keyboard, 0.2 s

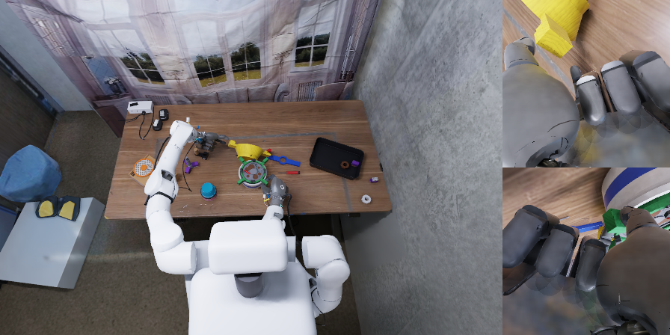R 58 1245 558, -40 82 42, -71 1 -70, 13, tips -46 -155 228, -45 -175 229, -17 -148 130, 6 -146 128, 25 -145 122. L -145 1207 773, 89 39 -23, -35 92 19, 57, tips -85 133 220, -86 201 220, -37 148 124, -17 150 123, 3 155 118. Camera 1335, -1 89 46, 100 1 0

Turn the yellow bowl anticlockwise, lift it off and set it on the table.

R> x13 L> d1 z3
